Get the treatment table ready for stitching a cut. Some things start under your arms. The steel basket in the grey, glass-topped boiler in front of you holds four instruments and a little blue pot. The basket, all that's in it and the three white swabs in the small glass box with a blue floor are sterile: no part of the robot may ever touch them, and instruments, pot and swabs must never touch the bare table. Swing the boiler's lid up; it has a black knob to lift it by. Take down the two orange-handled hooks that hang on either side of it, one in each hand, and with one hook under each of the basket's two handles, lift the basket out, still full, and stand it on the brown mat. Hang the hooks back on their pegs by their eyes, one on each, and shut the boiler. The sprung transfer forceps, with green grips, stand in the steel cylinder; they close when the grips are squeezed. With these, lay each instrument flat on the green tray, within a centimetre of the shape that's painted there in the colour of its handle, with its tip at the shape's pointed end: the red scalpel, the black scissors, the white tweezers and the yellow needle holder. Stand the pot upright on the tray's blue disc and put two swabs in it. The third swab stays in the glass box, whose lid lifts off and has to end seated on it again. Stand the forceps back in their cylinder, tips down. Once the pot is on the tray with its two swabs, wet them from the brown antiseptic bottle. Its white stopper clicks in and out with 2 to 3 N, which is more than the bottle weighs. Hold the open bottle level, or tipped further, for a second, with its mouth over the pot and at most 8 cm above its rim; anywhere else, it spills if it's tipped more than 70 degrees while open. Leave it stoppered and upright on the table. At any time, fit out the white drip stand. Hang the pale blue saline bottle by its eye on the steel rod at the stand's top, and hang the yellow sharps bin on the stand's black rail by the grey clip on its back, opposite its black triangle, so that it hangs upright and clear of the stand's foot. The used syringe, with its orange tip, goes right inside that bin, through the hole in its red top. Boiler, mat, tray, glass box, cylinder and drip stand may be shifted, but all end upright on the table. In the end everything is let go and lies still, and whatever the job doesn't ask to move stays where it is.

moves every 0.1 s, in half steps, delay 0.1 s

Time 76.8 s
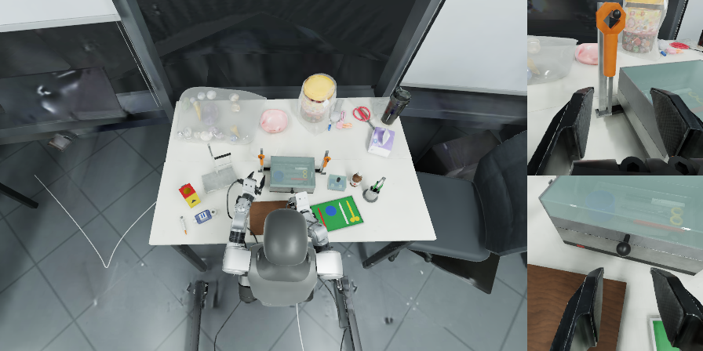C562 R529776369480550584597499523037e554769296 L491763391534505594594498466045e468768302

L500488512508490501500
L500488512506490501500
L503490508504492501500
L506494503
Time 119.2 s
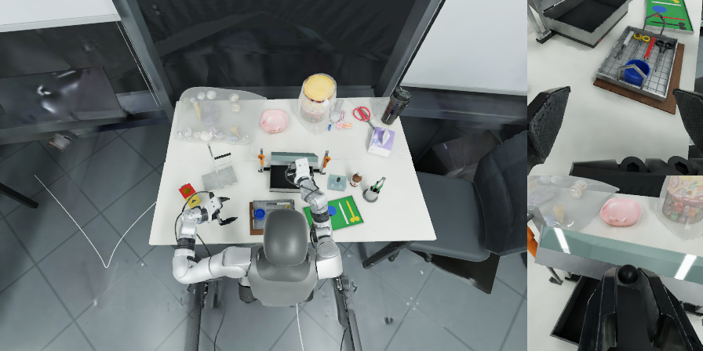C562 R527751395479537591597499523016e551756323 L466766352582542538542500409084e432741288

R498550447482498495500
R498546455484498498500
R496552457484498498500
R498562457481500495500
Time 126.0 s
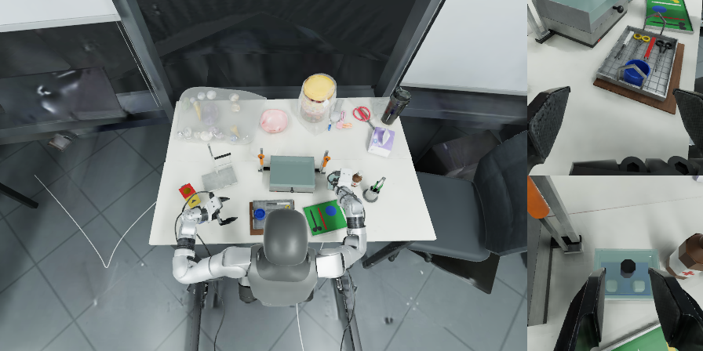C562 R578773389512560579599500485034e578751311 L466766352582542538542500409084e432741288

R504498501
hold
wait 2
R501512508
R500524514
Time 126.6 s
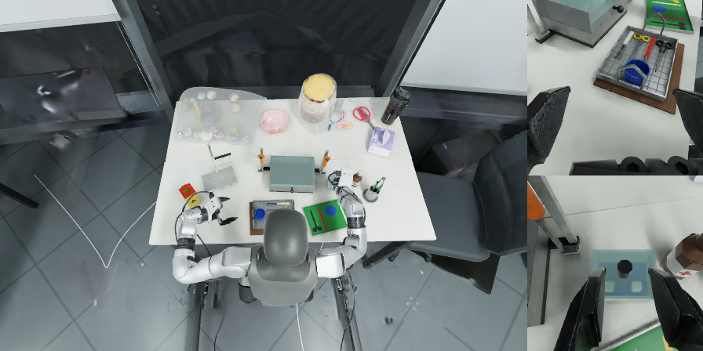C562 R578773389512560579599500485034e578750311 L466766352582542538542500409084e432741288

R500526514
R496522514
R496518514
R496518514
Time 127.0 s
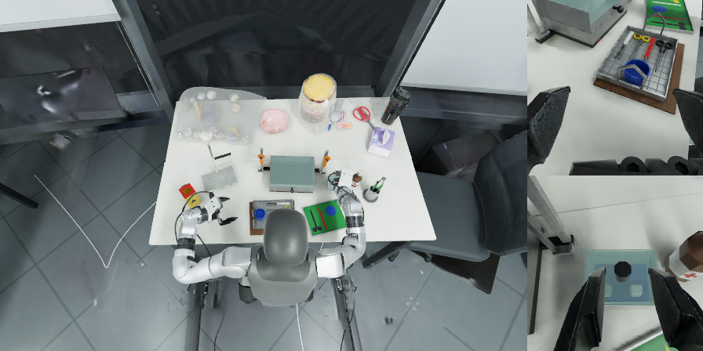C562 R579777391513560579599500484034e577751311 L466766352582542538542500409084e432741288

R494516511
R495514509
R494512511
R494512511
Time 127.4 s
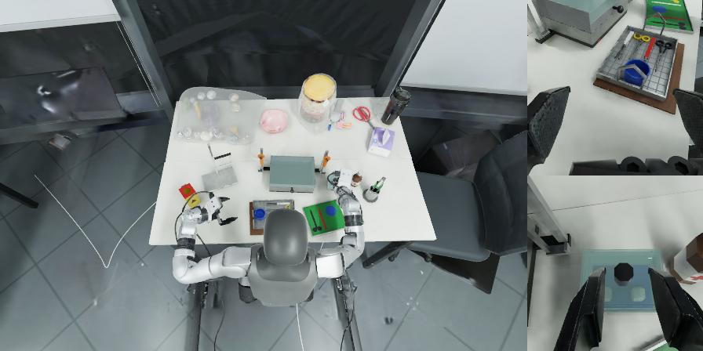C562 R580780392513560579599500484034e576751312 L466766352582542538542500409084e432741288

R495512509
R493506505
R493502505
R491498505500498500473
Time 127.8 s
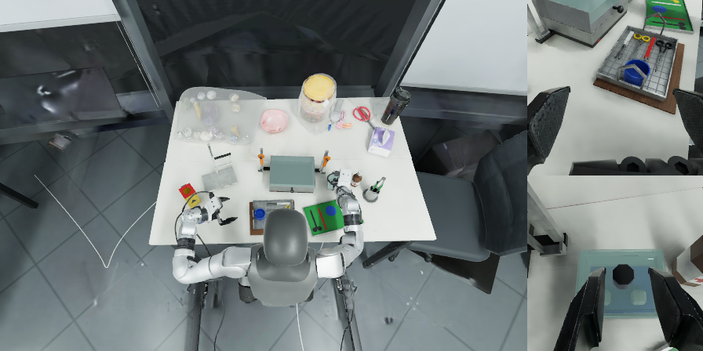C562 R580781393513560579599500484034e576751313 L466766352582542538542500409084e432741288

R491498505500498500473
R492500503500498500485
R494500501500498500493
R494500501500498500493
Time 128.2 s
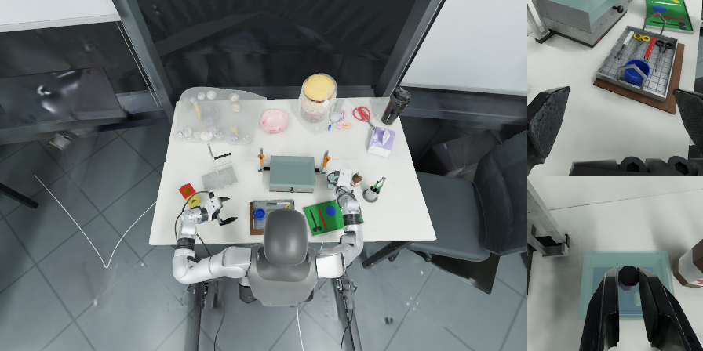C562 R580781394513560579599500484015e576751313 L466766352582542538542500409084e432741288

R496500501500498500493
hold
hold
hold
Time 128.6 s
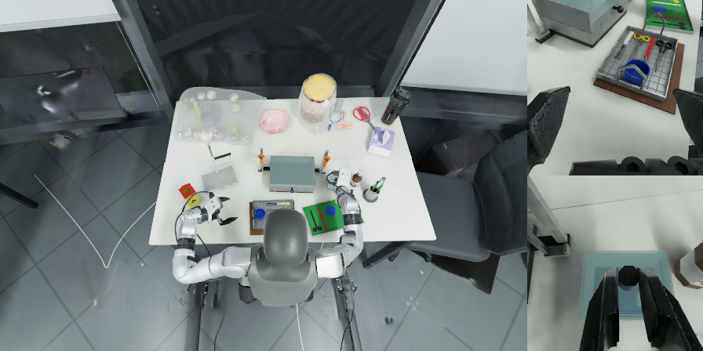C562 R579781394512560579599500485015e576751313 L466766352582542538542500409084e432741288

hold
R500488500
R500476500
R493446495500496502490
R489418492502492502490
R470426473502488502490
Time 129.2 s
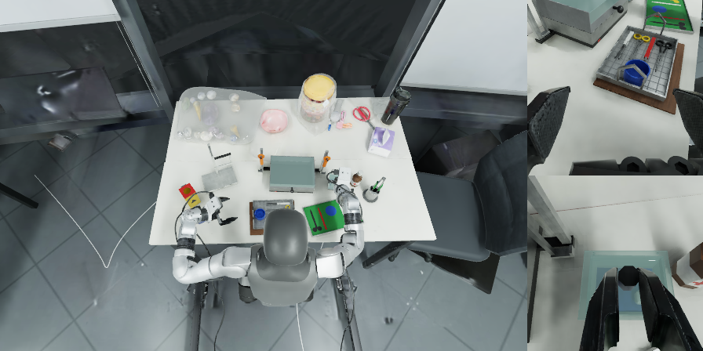C562 R579776393512561578599499486015e576750313 L466766352582542538542500409084e432741288

R452450457502486502490
R446466452502486502490
R440470453502486502490
R436472452502486502490
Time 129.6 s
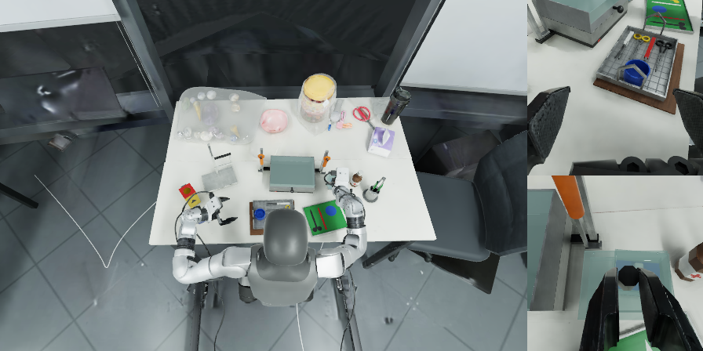C562 R571768387505561579600499494015e578750311 L466766352582542538542500409084e432741288

R438476455502488502490
R435476472502488500490
R428476492500486500490
R429478502500486500490e494486527
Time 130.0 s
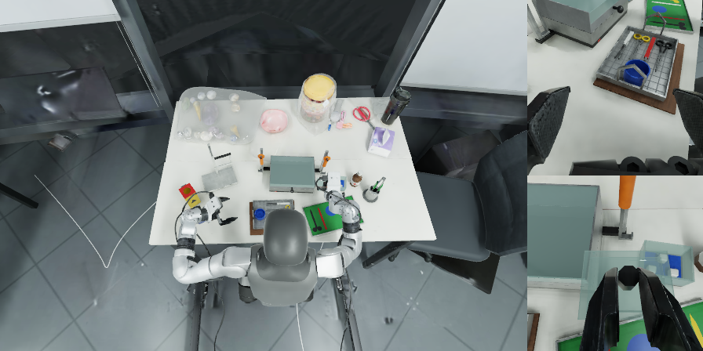C562 R560763381499560580600499501015e575753312 L466766352582542538542500409084e432741288

R433484518498486500490e495476534
R435492533496488501490
R435492541495488503490
R445502546496488501490
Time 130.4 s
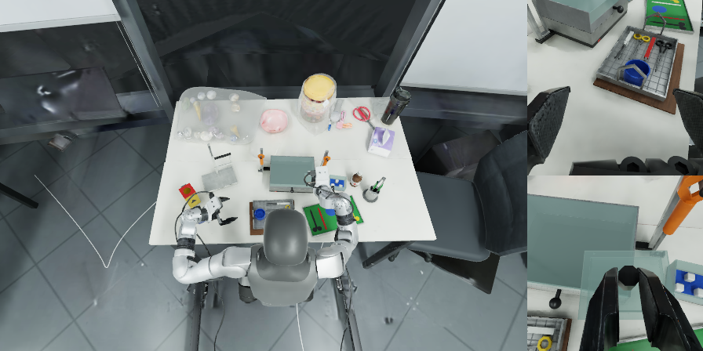C562 R547759385492559580599499511015e572750319 L466766352582542538542500409084e432741288

R451510547496490499490
R457512548498490500490
R471510532498494500490
R489522517
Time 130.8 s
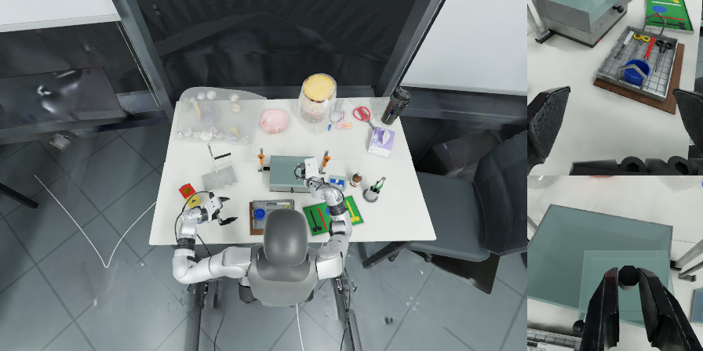C562 R538759393485560579598500519015e567747325 L466766352582542538542500409084e432741288

R495530505500498500490
R499532504
R502528502500498500490
R504520503
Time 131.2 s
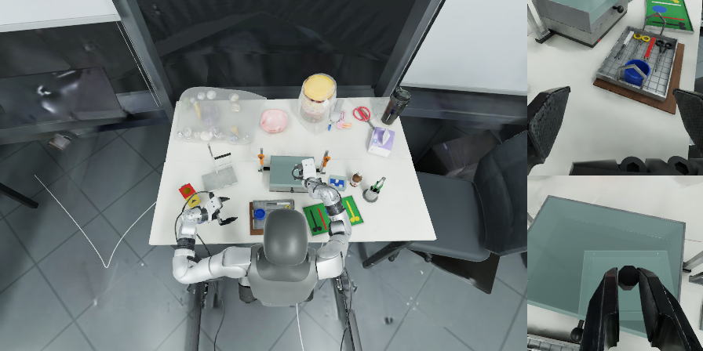C562 R536764394484561578598499521015e566747325 L466766352582542538542500409084e432741288

R504518503
R502518502500500502490
R504518503
R504518503
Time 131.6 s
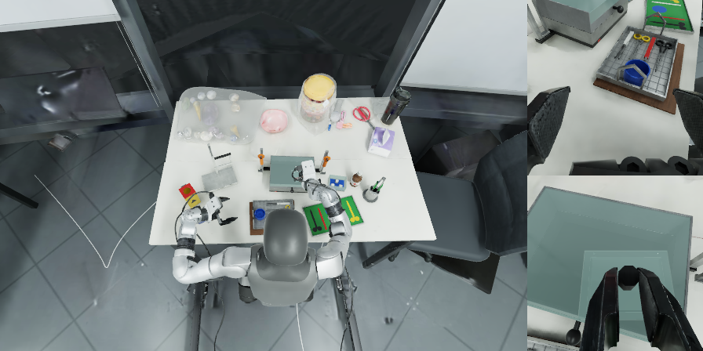C562 R536767394483561577598500522015e567748324 L466766352582542538542500409084e432741288

R504512503
R504506503
R504502503
hold
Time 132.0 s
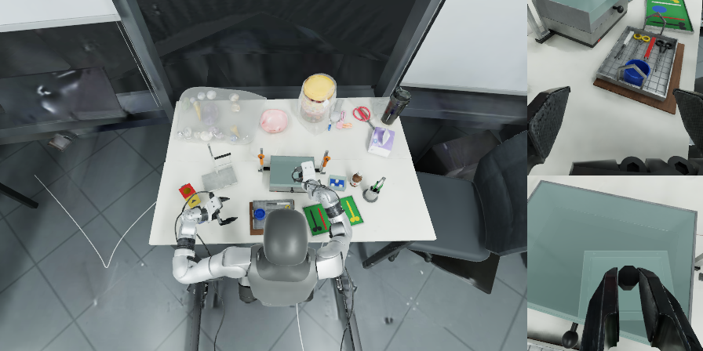C562 R536769394483561578598500522015e567749323 L466766352582542538542500409084e432741288

hold
hold
hold
R502500500502500500523
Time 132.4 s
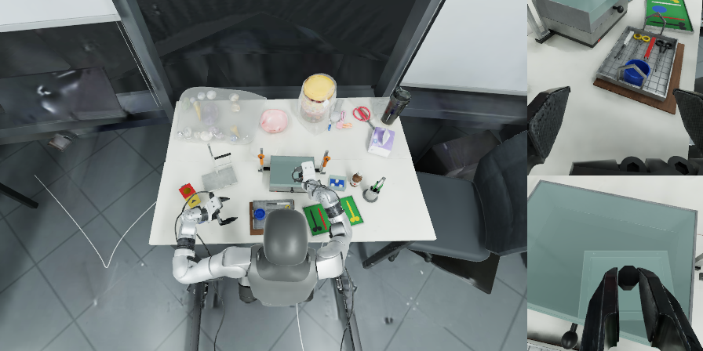C562 R536770394483561578598500522015e567749323 L466766352582542538542500409084e432741288

R502500500502500500522
R502500500500500500516
hold
hold
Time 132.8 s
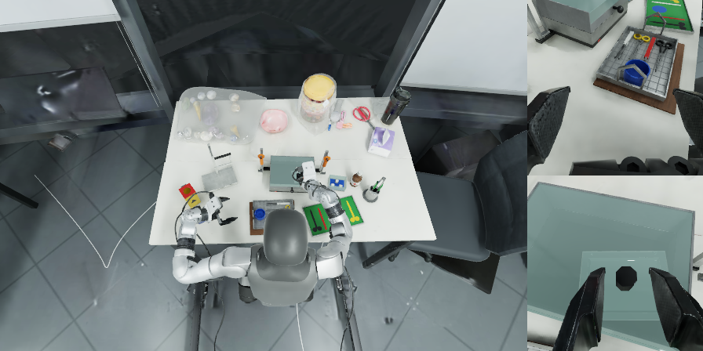C562 R537770395483560578598500521035e567749323 L466766352582542538542500409084e432741288

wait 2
R506466475
R511434449
R529436438504506501500
R549460442506514501500
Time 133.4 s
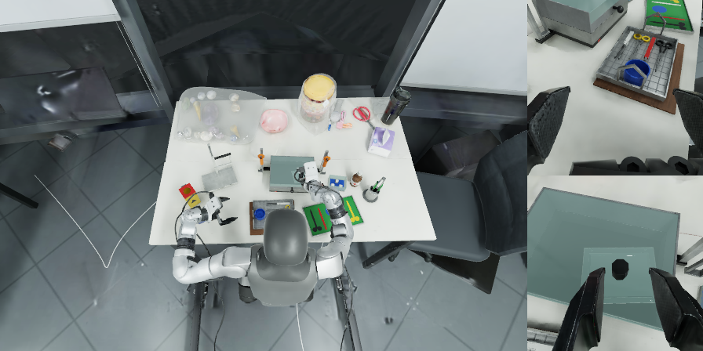C562 R539763390485560578598499520035e569749322 L466766352582542538542500409084e432741288

R560474452508520501500
R566486465508520501513
R572498474508520501513
R578506481506520501507
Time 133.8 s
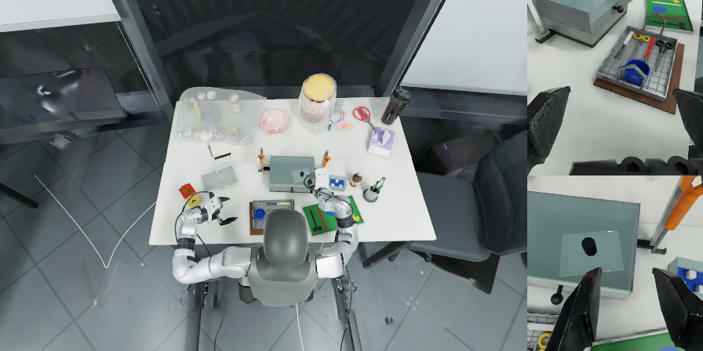C562 R550760382494557582600499508044e573752315 L466766352582542538542500409084e432741288

R577506485506522501500
R583506486508522499500
R581510486506522499500e527498451
R585508486506522499500
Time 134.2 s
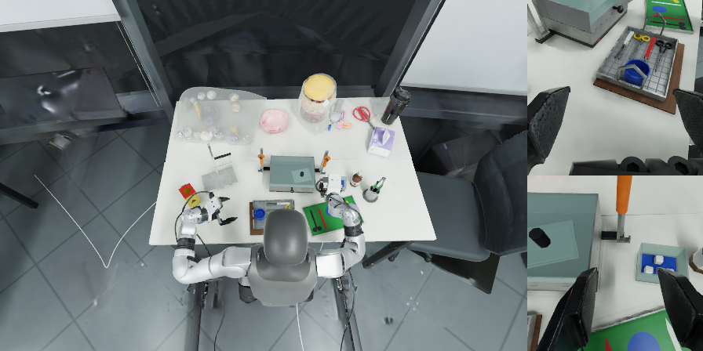C562 R564762379504556583600499496048e578753307 L466766352582542538542500409084e432741288

R583508488508522499500
R583510488506522501500
R589510487506524499500
R591510485506524499500
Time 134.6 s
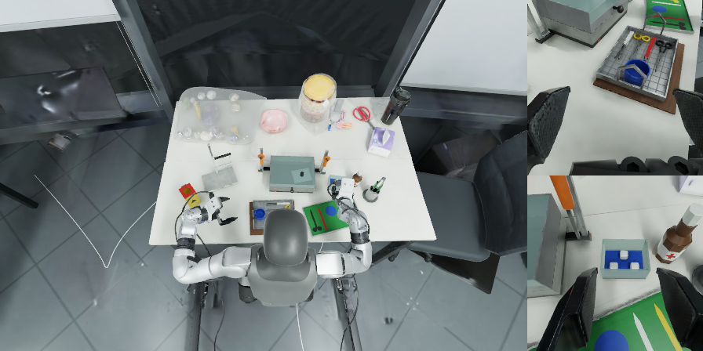C562 R577764376514553584599499484048e581753299 L466766352582542538542500409084e432741288

R591512483507524497500
R589510485507524497500
R591510485505524497500
R585512484504522499500
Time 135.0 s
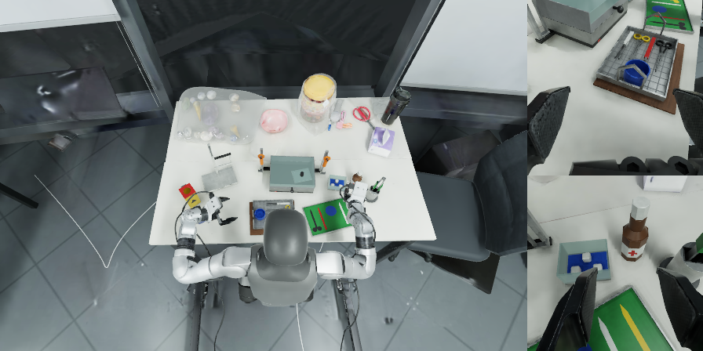C562 R591766374525550583596500471048e583752294 L466766352582542538542500409084e432741288

R563508485502516498500
R553508485502514498500
R550506487503514496500
R550508487501514496500
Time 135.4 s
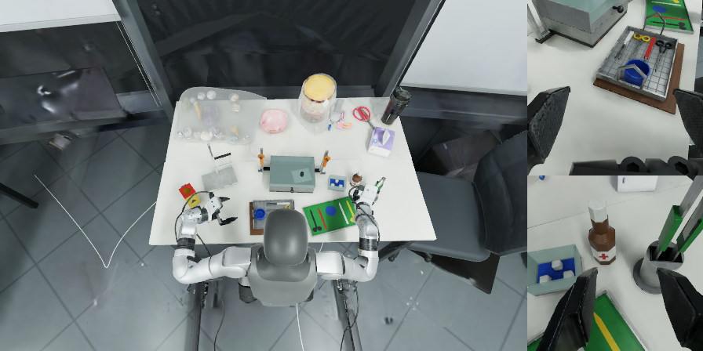C562 R601768373532549581593501463048e583752292 L466766352582542538542500409084e432741288

R542506488501512496500
R536506489500508498500
R532504489500508498500
R530504488498508498500
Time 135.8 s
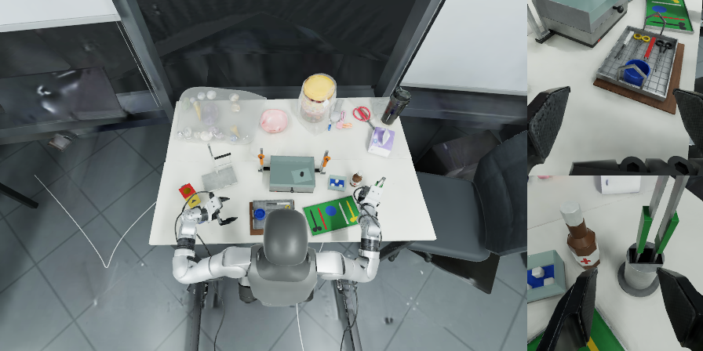C562 R606769372536547580591501458048e583752291 L466766352582542538542500409084e432741288

R528504490499506496500
R526506490499506496500
R526504490501506496500
R520504491
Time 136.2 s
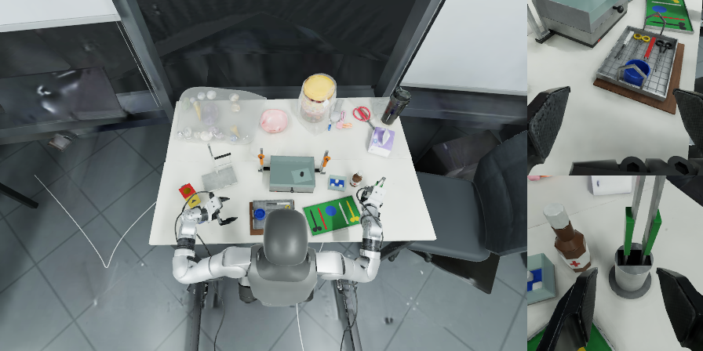C562 R610769371539547579590501456048e583751291 L466766352582542538542500409084e432741288

R513504492
R509502493
R509502493
R509502493
R509502493
R507500493
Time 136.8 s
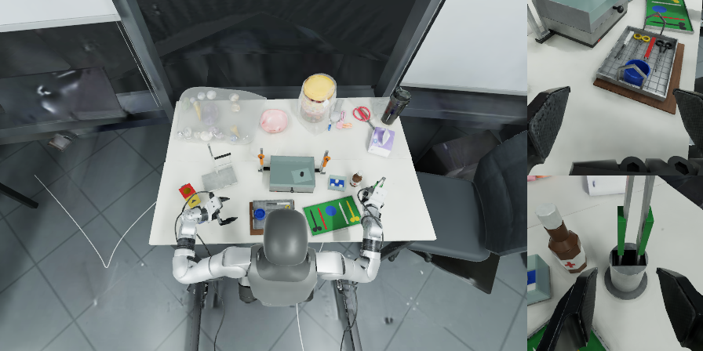C562 R611770371540547579589501455048e583751291 L466766352582542538542500409084e432741288

R505500497
hold
hold
hold
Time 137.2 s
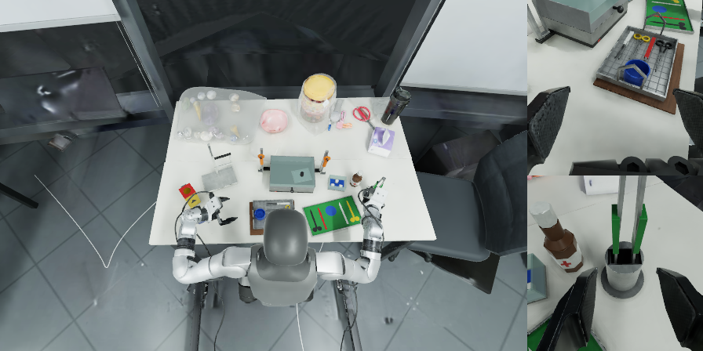C562 R612770370541547578589500454048e584751291 L466766352582542538542500409084e432741288

hold
R508500517
R516500531
R516504531
R517506525
R513506522
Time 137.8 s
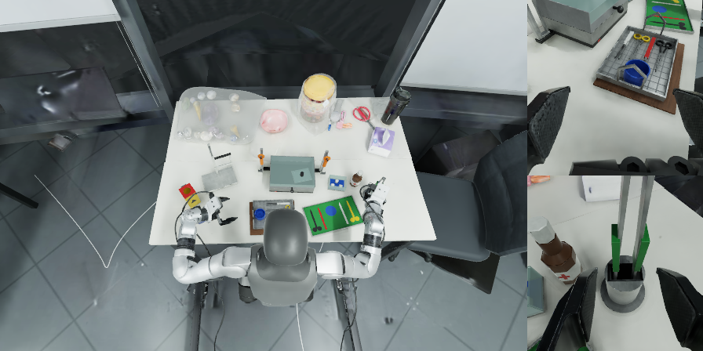C562 R614769375541546579589500454048e584750295 L466766352582542538542500409084e432741288

R511502524
R508504517
R508504517
R504502513
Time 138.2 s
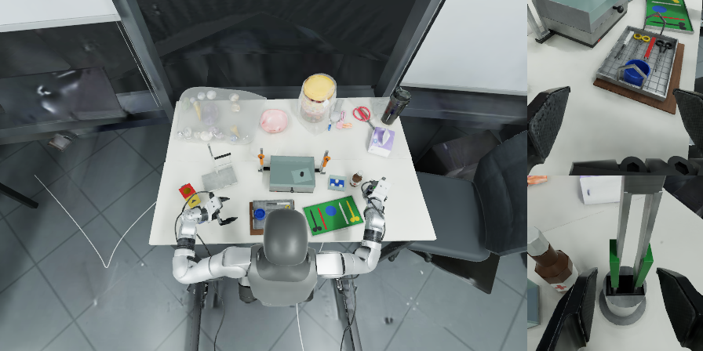C562 R616770378541547578589500454048e584749299 L466766352582542538542500409084e432741288

R504502515
R504500515
R504498515
R503500508
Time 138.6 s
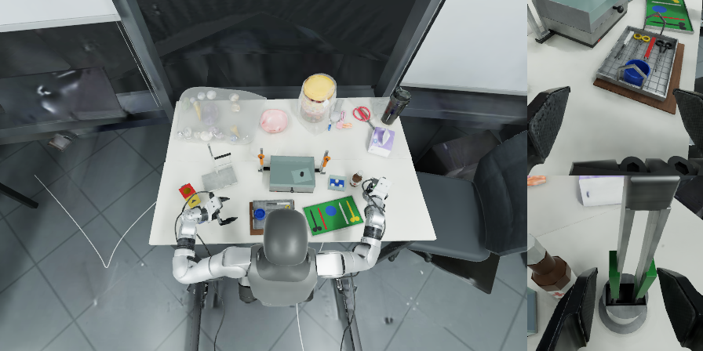C562 R617770380541547578589500454048e584748301 L466766352582542538542500409084e432741288

R499500504
R497498504
R497496504
R497496506
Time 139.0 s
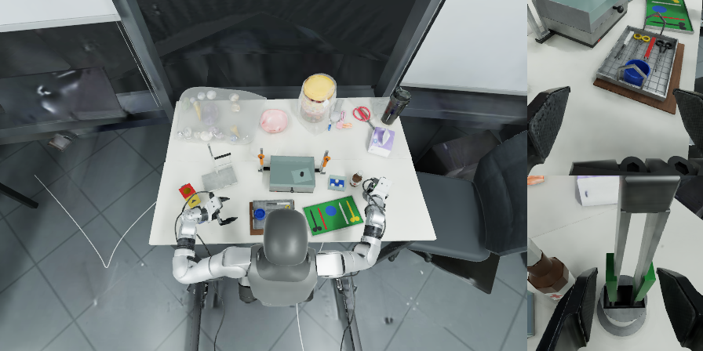C562 R618770381541547578589500454048e584748302 L466766352582542538542500409084e432741288

R497496504
hold
hold
R498500500500498500473
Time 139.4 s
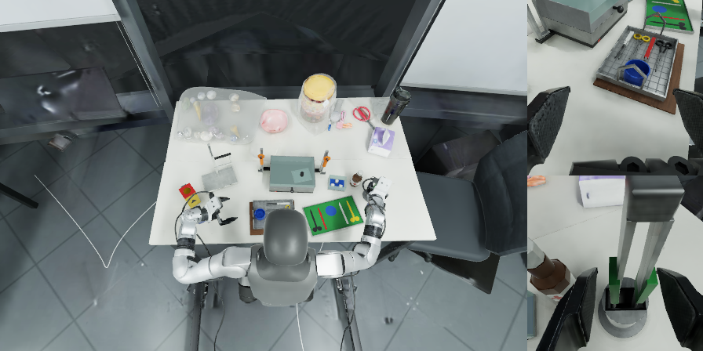C562 R617770381541547578589500454048e584748302 L466766352582542538542500409084e432741288

R498500500500498500473
R498500500500500500484
hold
hold
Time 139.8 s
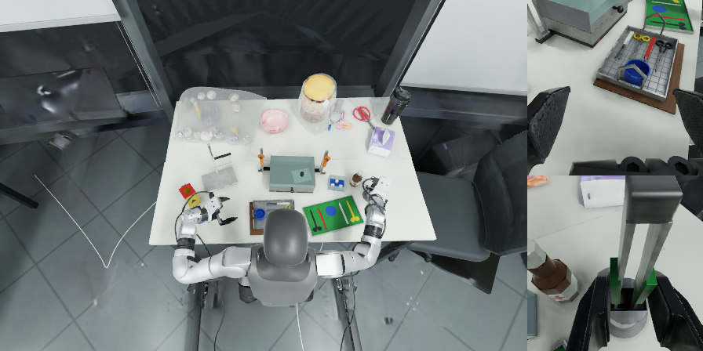C562 R617769381540547579589500455025e584748302 L466766352582542538542500409084e432741288

hold
R500502500500500502506
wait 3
R500466500500500500509
R500432500
R498402502
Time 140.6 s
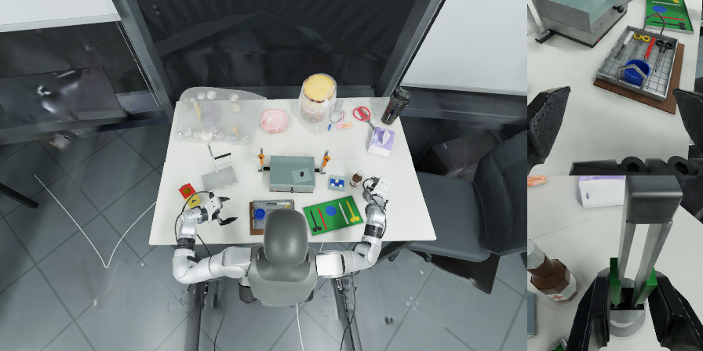C562 R618767381541548578589499454026e585746302 L466766352582542538542500409084e432741288

R497394504
R476416497500488502500
R455434491500478502500
R431462490500468502500
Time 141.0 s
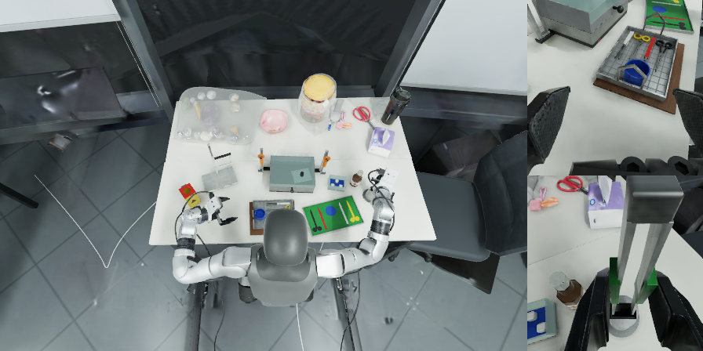C562 R616751381538547580590499457026e588740303 L466766352582542538542500409084e432741288

R417480488500462502500
R436492493502470500500
R434488492504470501500
R429490490504466501500
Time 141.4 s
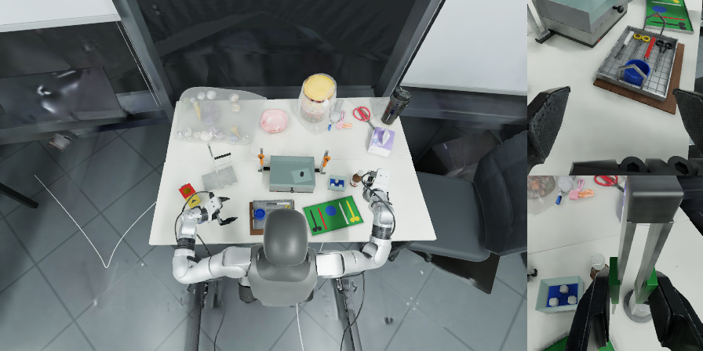C562 R604749379522548585597499475026e589739300 L466766352582542538542500409084e432741288

R439490491502472500500
R437492491502470500500
R429490490502466500500
R443494490502472500500
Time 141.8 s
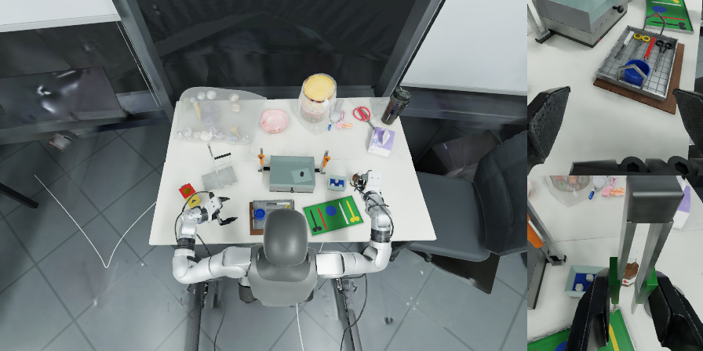C562 R593748377506548588600499493026e589740297 L466766352582542538542500409084e432741288

R439492489502472500500
R431494488502468502500
R441494489502472502500
R441494489500472500500
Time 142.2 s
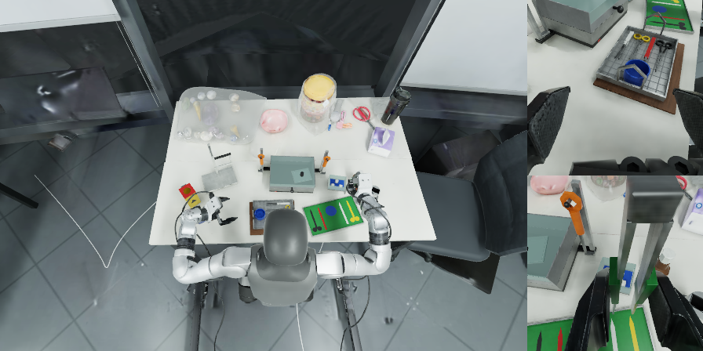C562 R582748375490547587599499512026e590739295 L466766352582542538542500409084e432741288

R431496488500466500500
R441498489500472500500
R439498489502470502500
R431498488502468502500
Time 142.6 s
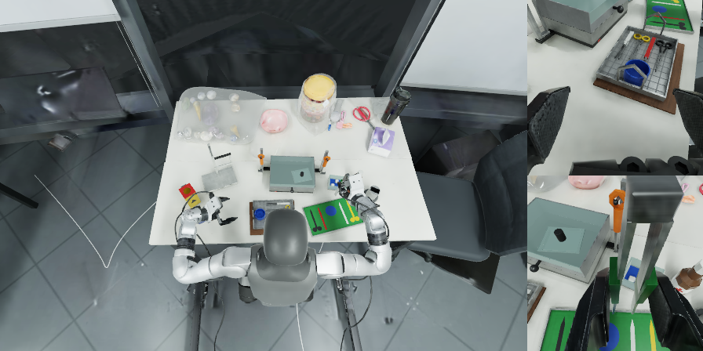C562 R571747373474548584596499530026e590738295 L466766352582542538542500409084e432741288

R443498490502474500500
R441496489500472500500
R431496488500468500500
R443496492500472500500
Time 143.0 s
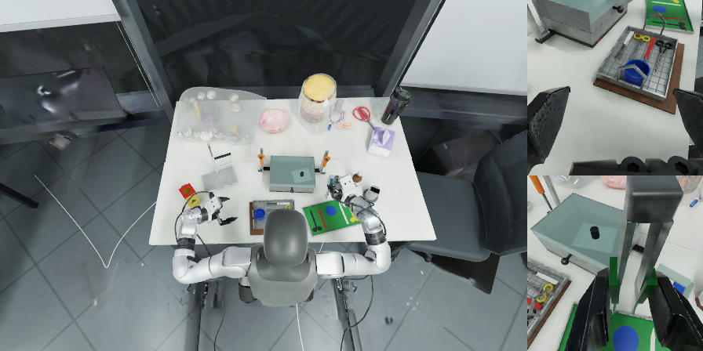C562 R560747371459548578589500546026e590738296 L466766352582542538542500409084e432741288

R439500489500472502500
R433500488500468502500
R447500490502474500500
R443504488500472502500
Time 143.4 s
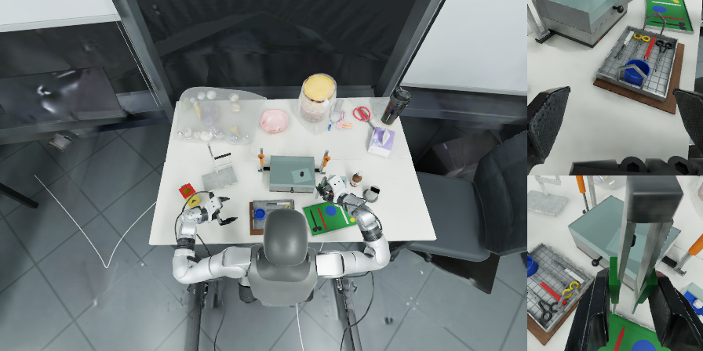C562 R548747368445547569578500562026e590737300 L466766352582542538542500409084e432741288

R433502488500468502500
R443498492500474502500
R441502489500472500500
R433504486498468500500
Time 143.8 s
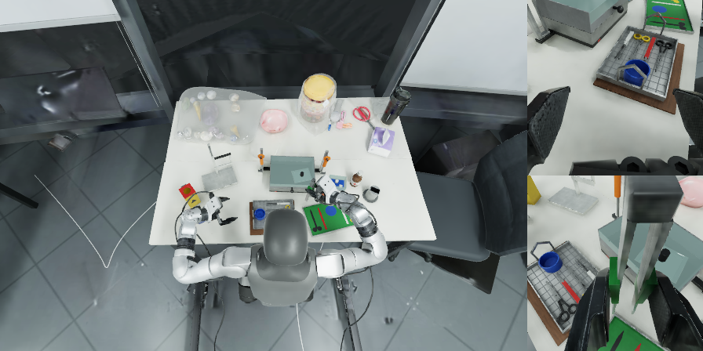C562 R538746366434547558566500575026e588737305 L466766352582542538542500409084e432741288

R443500490500472502500
R443504490498472502500
R435504488498470502500
R445498492500474502500
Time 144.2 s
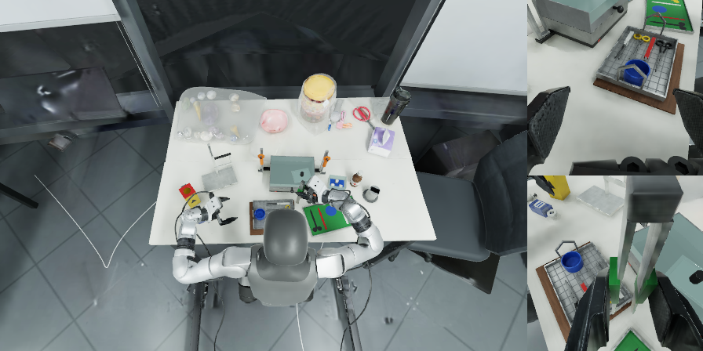C562 R526746364424547544551500586026e586737310 L466766352582542538542500409084e432741288

R445506490500472500500
R437510491500466500500
R429514490500460500500
R439526491498460500500
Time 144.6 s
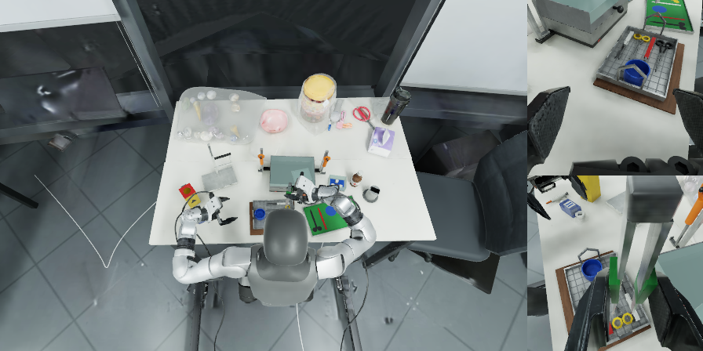C562 R515747361416547528532500595026e582737317 L466766352582542538542500409084e432741288

R460542494498460500500
R476548497500462500500
R490540503502472500500
R493532503504480501500
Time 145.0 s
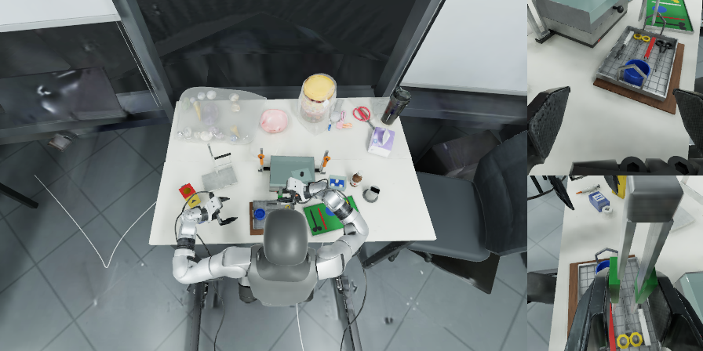C562 R508754359412547507509502600026e577739322 L466766352582542538542500409084e432741288

R495526503504488501500
R495520503504490503500
R498518502502492502500
R498516502502494502500
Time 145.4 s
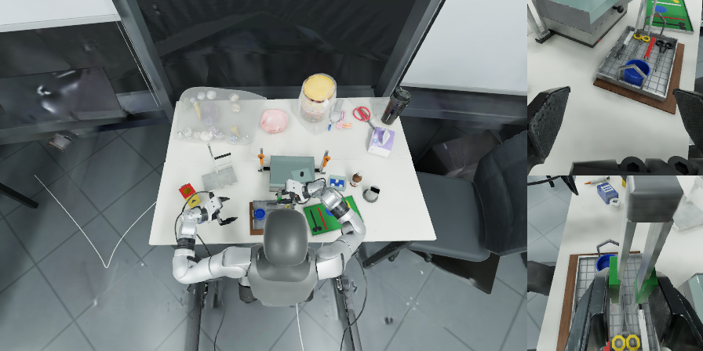C562 R508759359412547500501501600026e575741323 L466766352582542538542500409084e432741288

R498514500
R496514499500494502500
R496514501500494502500
R496508501
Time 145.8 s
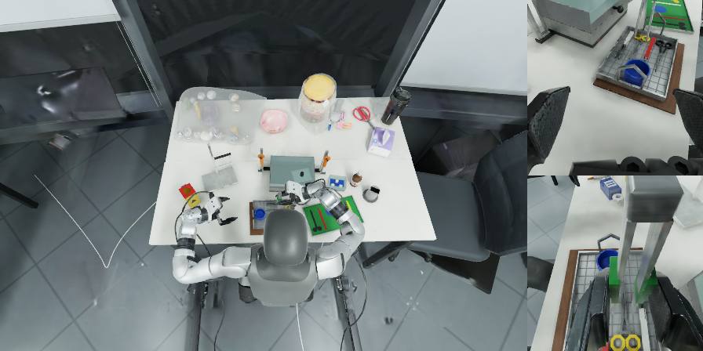C562 R508762359412547498498501600026e575742322 L466766352582542538542500409084e432741288

hold
R498498502
R496496501
R496496501
